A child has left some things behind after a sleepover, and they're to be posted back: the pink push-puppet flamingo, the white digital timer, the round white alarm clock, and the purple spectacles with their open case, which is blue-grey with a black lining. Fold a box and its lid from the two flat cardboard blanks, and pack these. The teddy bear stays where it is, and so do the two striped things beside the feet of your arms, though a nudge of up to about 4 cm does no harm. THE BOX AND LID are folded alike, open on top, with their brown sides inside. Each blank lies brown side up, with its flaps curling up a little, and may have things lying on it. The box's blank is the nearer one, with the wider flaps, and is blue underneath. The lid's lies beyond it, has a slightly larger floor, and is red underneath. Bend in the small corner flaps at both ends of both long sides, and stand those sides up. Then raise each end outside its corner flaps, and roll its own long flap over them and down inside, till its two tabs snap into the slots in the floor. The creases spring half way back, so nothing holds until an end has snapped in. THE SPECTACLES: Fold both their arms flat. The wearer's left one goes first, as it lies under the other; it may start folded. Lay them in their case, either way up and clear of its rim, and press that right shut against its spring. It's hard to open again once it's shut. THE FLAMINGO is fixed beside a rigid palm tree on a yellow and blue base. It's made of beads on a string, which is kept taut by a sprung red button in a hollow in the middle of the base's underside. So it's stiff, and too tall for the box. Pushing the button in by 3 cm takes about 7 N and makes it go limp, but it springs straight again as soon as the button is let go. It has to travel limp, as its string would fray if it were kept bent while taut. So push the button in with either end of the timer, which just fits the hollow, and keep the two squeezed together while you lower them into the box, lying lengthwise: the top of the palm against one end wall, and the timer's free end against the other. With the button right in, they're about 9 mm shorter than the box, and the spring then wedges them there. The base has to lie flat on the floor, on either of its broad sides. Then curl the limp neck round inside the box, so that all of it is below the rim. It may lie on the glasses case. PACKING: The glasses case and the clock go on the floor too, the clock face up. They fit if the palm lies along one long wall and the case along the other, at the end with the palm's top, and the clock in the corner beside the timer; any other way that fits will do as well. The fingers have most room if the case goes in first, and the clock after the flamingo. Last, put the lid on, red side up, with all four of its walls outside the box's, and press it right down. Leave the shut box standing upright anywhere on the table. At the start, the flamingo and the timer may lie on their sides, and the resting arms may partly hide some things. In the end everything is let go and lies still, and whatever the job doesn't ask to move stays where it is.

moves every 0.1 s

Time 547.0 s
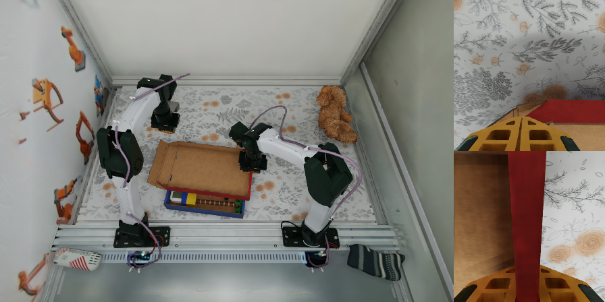C560 R523725354502600503598499483008 L440710392501600500599499485000

R497500497
R497500498
R497500498 L501515501
R497500498 L501530501
R497500497 L501539501
R497500497 L501530497
R497500497 L501516496504500499500
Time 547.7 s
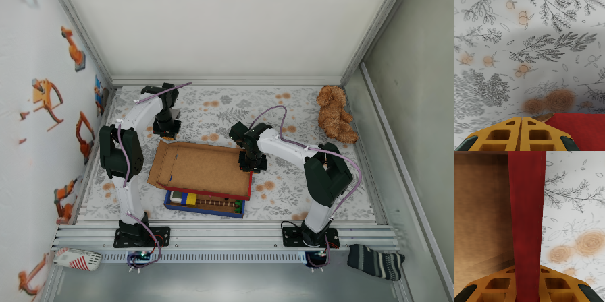C560 R522725354502600503599499483008 L440720390499600495599500484000

R497500498 L501506492505500499500
R498500498 L501499488505500499500
R498500498 L503493481505501498500
R497500497 L505491476505501498500
R497500498 L509491473504500498500
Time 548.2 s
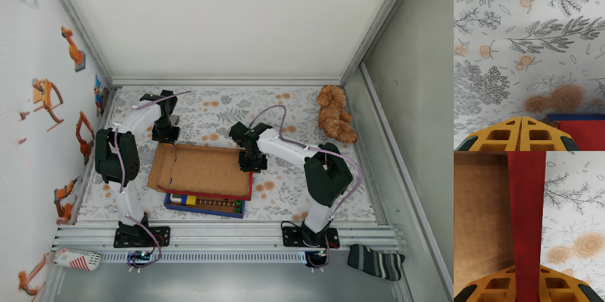C560 R522725354502600503599499487008 L438722385499600497599500485000

R497500498499503501493 L514491472503500499500
R498500498499504502493 L514472478
R498500498499504502493 L511451486503499498500
R497500498499504502493 L498452483502499495500
R497501498499504502493 L483460479502499493500
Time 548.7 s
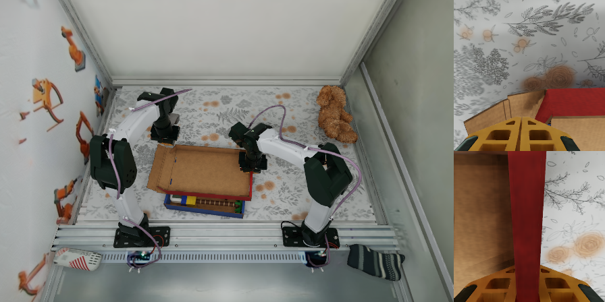C560 R523725354502600503599499487008 L439713381499600500599501483000

R497500498499504502493 L477476474500499494500
R497500498499504502493 L469486473498500494500
R497501498499504502493 L470491471498502493500
R497500498499504502493 L478492475499503493500
R497500498499504502493 L477489475500503493500
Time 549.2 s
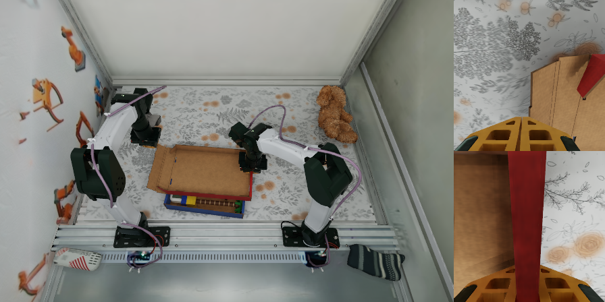C560 R523725354502600503599499487008 L424708375503600498599496487000

R497500498499504502493 L476488476501504492500
R497500498499504502493 L481490477500503493500
R497500498499504502493 L484502473500503489500
R497500498499504502493 L490515469500504484500
R497500498499504502493 L498514474501504485500
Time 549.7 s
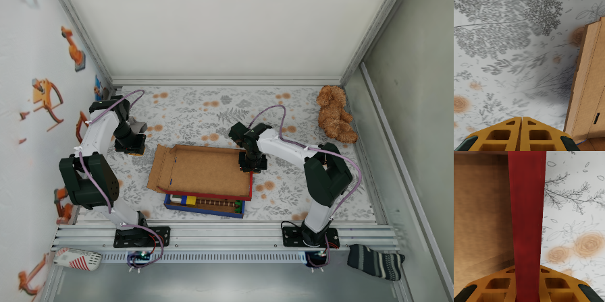C560 R523725354502600503599499487008 L413711365513599493598486489000

R497500498499504502493 L504517490504504487500
R497500498499504502493 L513518502507504488500
R497500498499504502493 L515521504507504488500
R497500498499504502493 L513515504506502491500
R497500498499504502493 L510513505506501492500
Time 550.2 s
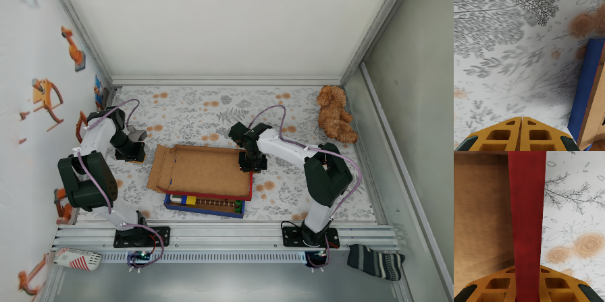C560 R523725354502600503599499487008 L414718363523597493596476486000

R497500498499504502493 L509514505505500492500
R497500498499504502493 L509515502503500492500
R497500498499504502493 L508515502503500492500
R497500498499504502493 L509514502502501493500
R497500498499504502493 L509513501502500493500
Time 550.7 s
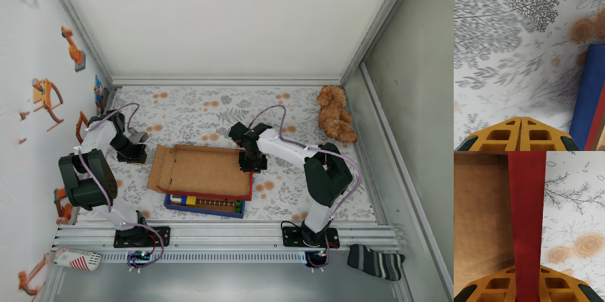C560 R523725354502600503599499487008 L415722364528596494595472486000

R497500498499504502493 L509513501502500493500
R497500498499504502493 L509513500502500493500
R497500498499504502493 L508510500502500494500
R497500498499504502493 L508507500502500495500
R497500498499504502493 L507504500502500495500
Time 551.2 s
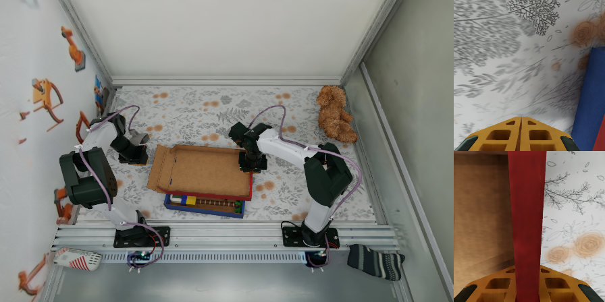C560 R523725354502600503599499487008 L416725364530595494594469485000

R497500498499504502493 L507504499502500496500
R497500498499504502493 L507504499501500496500
R497500498499504502493 L507504498501500496500
R497500498499504502493 L507504498501500496500
R497500498499504502493 L507504498501500496500
R497500498499504502493 L507504498501500496500
R497500498499504502493 L507504498501500496500
R497500498499504502493 L507504498501500496500
R497500498499504502493 L506502499501500496500
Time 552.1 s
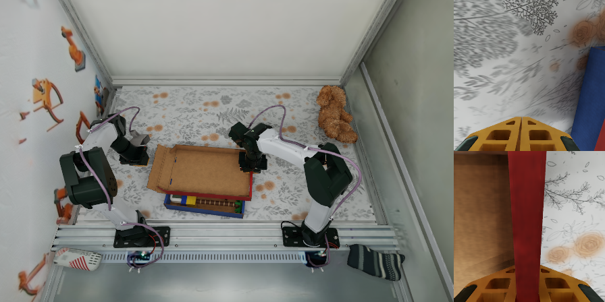C560 R523725354502600503599499487008 L416726364532595494593468485000

R497500498499504502493 L504500500
R497500498499504502493 L503499501
R497500498499504502493
R497500498499504502493
R497500498499504502493
R497500498499504502493 L510501497500499494500
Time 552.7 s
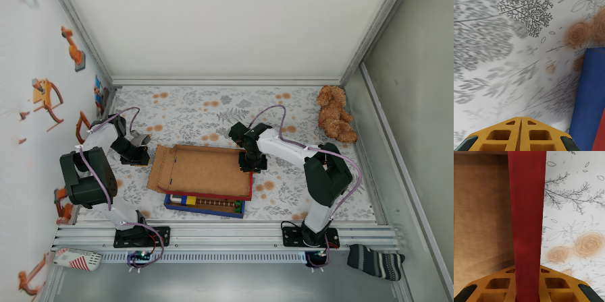C560 R523725354502600503599499487008 L417726364534594495593465485000

R497500498499504502493 L518502494499499488500
R497500498499504502493 L525502493499498483500
R497500498499504502493 L528501494499498481500
R497500498499504502493 L529501494499498480500
R497500498499504502493 L530501495499498479500
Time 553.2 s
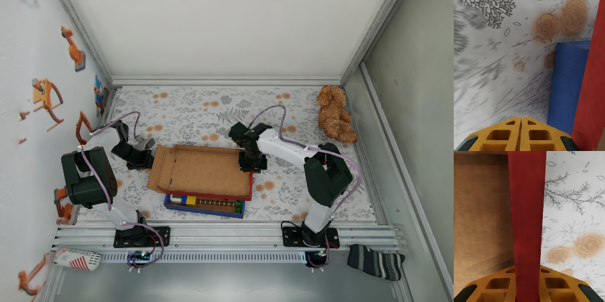C560 R523725354502600503599499487008 L426728360552585493585448488000

R497501498499504502493 L527499497499499477500
R497500498499504502493 L525496498499499476500
R497500498499504502493 L522489500500500482500
R497500498499504502493 L521483498500500488500
R497500498499504502493 L522479497500501492500
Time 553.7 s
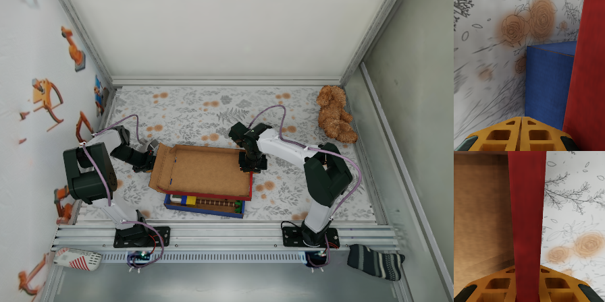C560 R523725354502600503599499487008 L432728360567574494574433490000

R497500498499504502493 L524476496499501494500
R497500498499504502493 L524474495499500495500
R497500498499504502493 L526472495499500495500
R497500498499504502493 L527471495499500494500
R497500498499504502493 L529470494498500492500
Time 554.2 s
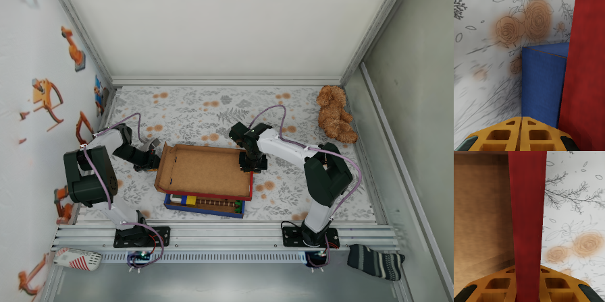C560 R523725354502600502599498487008 L433726360563577494577437489000

R496500498499504502493 L529471494498500490500
R495500499500504502493 L528472494498500489500
R495500499500504503492 L528472494498500488500
R494500499500504503492 L526473494498500488500
R494500499500504503492 L526473494498500488500
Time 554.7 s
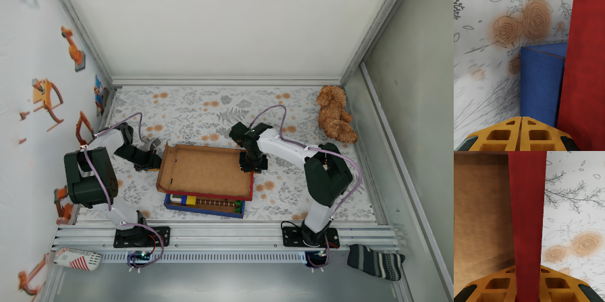C560 R523725353503600502599498487008 L434726360562578494577438489000

R494500499500504503492 L526473495498500488500
R494500499500504503492 L526473495498500488500
R494500499500504503492 L526473494498500488500
R494500499500504503492 L527472495499500487500
R494500499500504503492 L527471496499500486500
R494500499500504503492 L528470496499500485500
R494500499500504503492 L528469497499500485500
R494500499500504503492 L529468497499500484500
R494500499500504503492 L529467498499499483500
R494500499500504503492 L529467498499499483500
R494500499500504503492 L529467498499499483500
R494500499500504503492 L529467498499499483500
R494500499500504503492 L529467498499499483500
R494500499500504503492 L529467497499499483500
R494500499500504503492 L529467498499499483500
R494500499500504503492 L529467498499499483500
R494500499500504503492 L529467497499499483500
R494500499500504503492 L517477498499499487500
R494500499500504503492 L506486499499499491500
R494500499500504503492 L495495499499500495500
R494501499500504503492 L484505499498500500500
R494500499500504503492 L480500499498501508500
R494500499499504503492 L480492499499501515500
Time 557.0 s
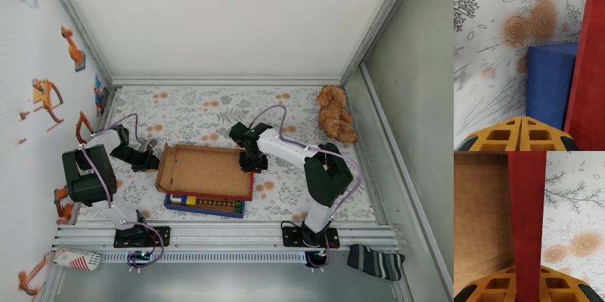C560 R523725353503600502599497487008 L430727360563577495577436490000

R494500499499504503492 L480483500500502521500
R494500499500504503492 L477478499501501524500
R494500499500504503492 L477475498500500526500
R494500499500504503492 L476476496499499526500
R494500499500504503492 L485469487498498526500
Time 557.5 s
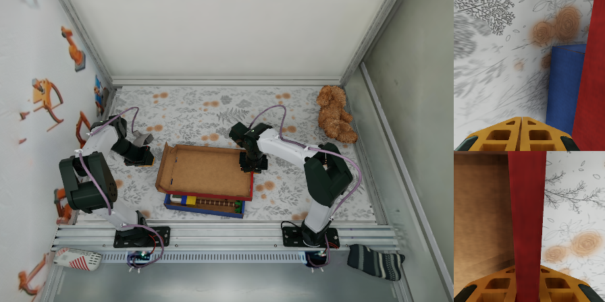C560 R523725353503600502599497487008 L424722362545589497588455486000

R494500499500504503492 L494460478498498525500
R494500499499504503492 L502451472499498525500
R494500499500504503492 L502448469500496525500
R494500499500504503492 L504465462499495521500
R494500499499504503492 L506482456497494518500
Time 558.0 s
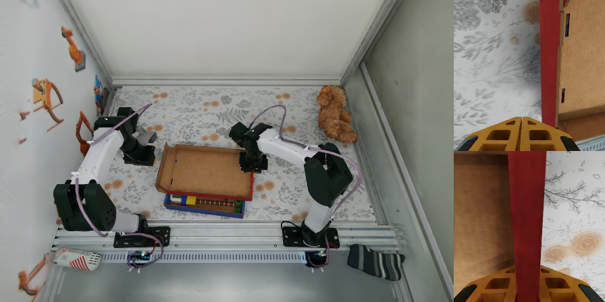C560 R523725353503600502599497487008 L428707354520598501596480481000

R494500499500504503492 L504494460497493514500
R494500499500504503492 L505501458496493513500
R494500499499504503493 L506502459498493513500
R494500499499504503492 L505501464499494512500
R494500499500504503492 L504500463501493511500
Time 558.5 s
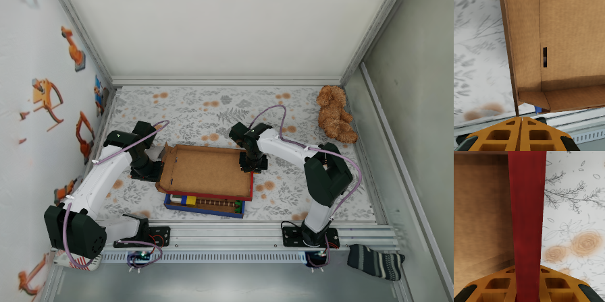C560 R523725353503600502599497487008 L434707338511599498597489481000

R494500499500504503492 L504501463501492512500
R494500499500504503492 L503501466501493511500
R494500499500504503492 L497510480501492509500
R494500499499504503492 L491519492502491508500
R494500499499504503492 L489523499503492507500
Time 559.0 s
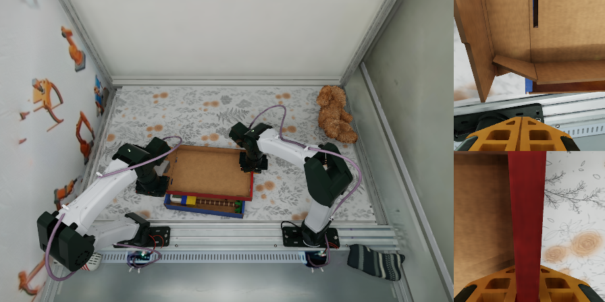C560 R523725353503600502599497487008 L437712327504600494598495483000

R494500499500504503492 L493514506506494505500
R494500499500504503492 L496509510508496503500
R494500499499504503492 L496508511508497503500
R494500499499504503493 L495510509507497503500
R494500499500504503493 L495508508507497503500
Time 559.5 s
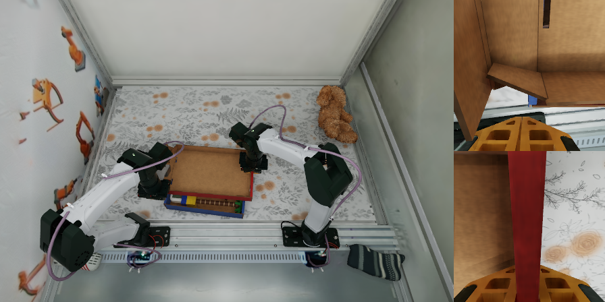C560 R523725353503600502599497487008 L437718327503600494599496485000

R494500499500504503493 L495507509507498503500
R494500499499504503493 L496506509507498503500
R494500499499504503493 L495506509507498503500
R494500499499504503492 L495506508507498503500
R494500499500504503492 L495503508506498503500
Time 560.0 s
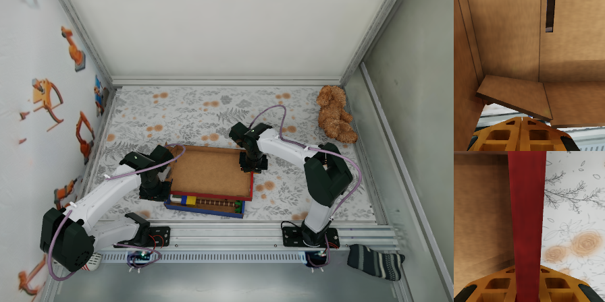C560 R523725353503600502599497487008 L437722327503600494599496485000

R494500499499504503492 L495500508506498503500
R494500499500504503492 L496498509507498503500
R494500499500504503492 L495498508507498503500
R494500499499504503493 L495498508506498503500
R494500499499504503492 L495497508506498503500
R494500499499504503493 L495497508506498503500
R494500499500504503493 L496497509507498503500
R494500499500504503493 L496497509507498503500
R494501499499504503493 L496497509506498503500
R494500499499504503493 L495497509506498503500
R494500499500504503493 L495497509506498503500
R494500499500504503493 L496497509507498503500
R494500499499504503493 L496497509506498503500
R494500499499504503493 L496497509506498503500
R494501499499504503493 L495497509506498503500
R494500499499504503493 L495497509506498503500
R494500499500504503493 L496497509506498503500
R494500499499504503493 L496497508506498503500
R494500499499504503493 L496497509506498503500
R494500499500504503493 L495497509506498503500
R494500499500504503493 L496497509507498503500
R494500499499504503493 L496497509506498503500
R494500499499504503493 L496497508506498503500
R494500499499504503493 L495497508506498503500
R494500499499504503493 L494496511507498503500
R494500499499504503493 L493495514507497503500
R494500499500504503493 L492494517506497503500
R494500499499504503493 L491493519506498503500
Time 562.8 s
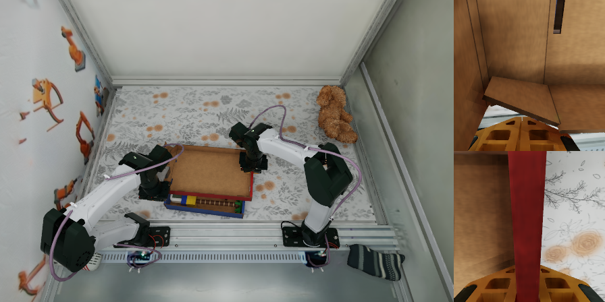C560 R523725353503600502599497486008 L436722327503600494599496488000

R495501499499503503493 L494493523507500503500
R495500499500503503493 L498492526507501503500
R495500499500503503493 L501492529508501503500
R495501499499502503493 L501492531508501503500
R495501499499501503493 L503492532509501502500
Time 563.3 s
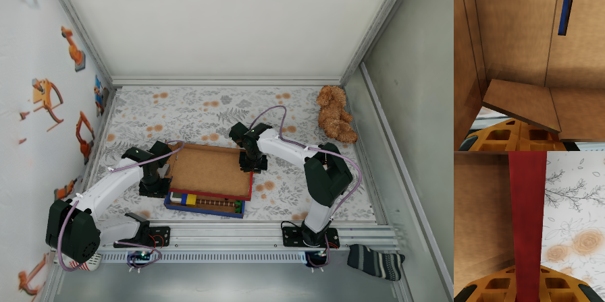C560 R523725353503600502599498483008 L435723330501599490599497489000

R495500499 L504492532510501502500
R495500499 L505492532511501501500
R495500499 L506492532512501501500
R495500499 L507492533512501501500
R496500499499498502493 L508492534513501501500
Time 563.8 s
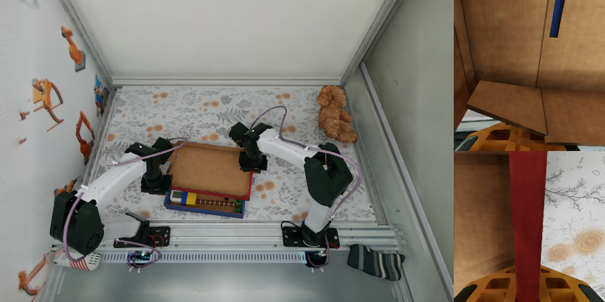C560 R523725354502600503598498481008 L436722332500599487599498488000

R496500499499498502493 L507492533513501500500
R496500498499498502493 L507492533514501500500
R496500498499497502493 L507492532514501500500
R496500498499497502493 L506492532514500500500
R496500498499497502493 L506492532514500500500
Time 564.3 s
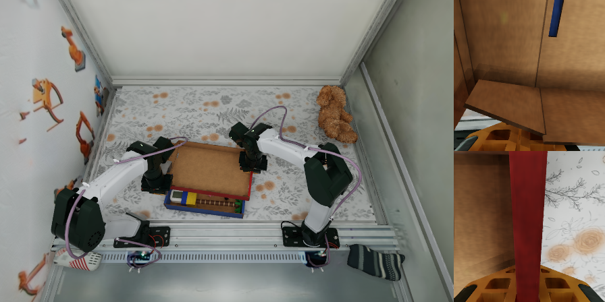C560 R523725354503600503598498481008 L436722332500599486599499488000

R496501498499497502493 L507492532514500500500
R496500498499497502493 L507492532515500500500
R496500498499497502493 L507492532515500499500
R496500498499497502493 L506492532515500499500
R496500498499497502493 L507492532515500499500
R496500498499497502493 L507492532515500499500
R496500498499497502493 L507493532515500499500
R496500499499497502493 L507492532515500499500
R496500499499497502493 L507492532515500499500
R497500499500497502493 L507492532515500499500
R497500499500497502493 L507492532515500499500
R497500499500497502493 L506493532515500499500
R497500499500497502493 L506493531514500499500
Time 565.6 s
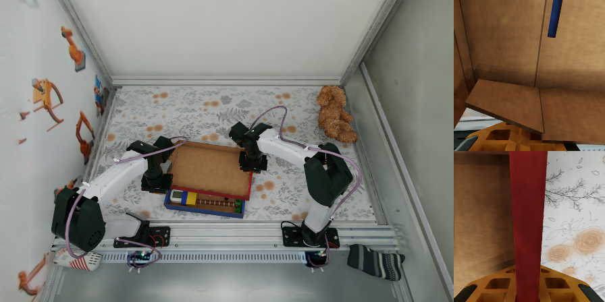C560 R523725354502600503598498481008 L436722333499599487599499488000

R497500499499497502493 L506493530514500499500
R497500499499497502493 L507493530514500499500
R497500499500497502493 L502492526514501499500
R497500499500497502493 L497491521514502499500
R497500499499497502493 L497491521513501499500
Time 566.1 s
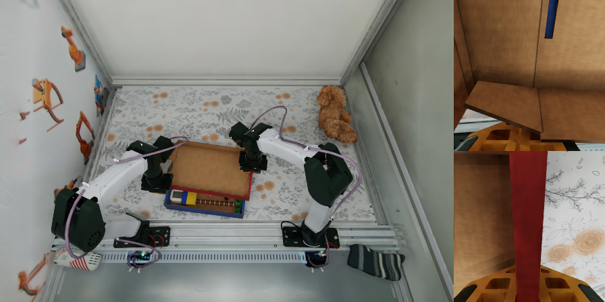C560 R523725354502600503598498481008 L436722333500599488599498485000

R497501499499497501493 L495491517513502500500
R497500499499497501493 L492492512511501500500
R497500499 L490492510510501501500
R497501498 L491494508509501501500
R498500498 L490496505507501502500
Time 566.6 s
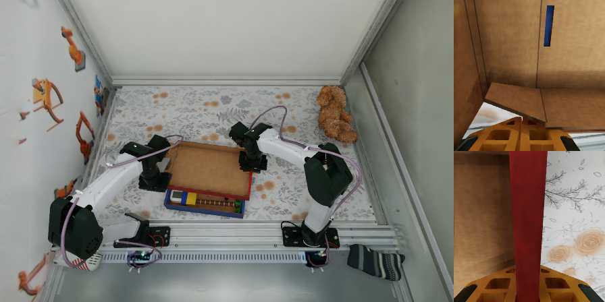C560 R523725354502600503598499482008 L435720335503600494598496483000

R498500498 L489497502506501503500
R498500498 L487497500505501503500
R498500498 L486498497504502504500
R498500498 L487499497503501504500
R498500498 L489500497502501504500
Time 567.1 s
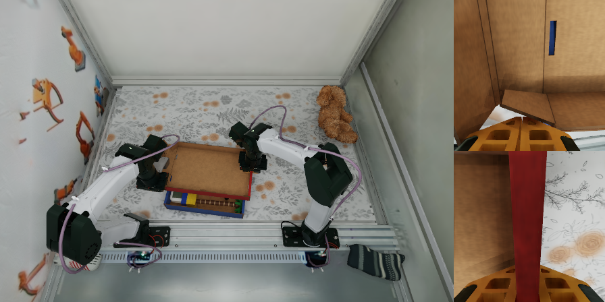C560 R522725354502600503599499484008 L434719335504600498598496481000

R498500498 L491501498501500504500
R499500498 L491501497501500504500
R499500498 L491501497501500504500
R499500498 L491501497501500504500
R499500498 L491501497501499504500
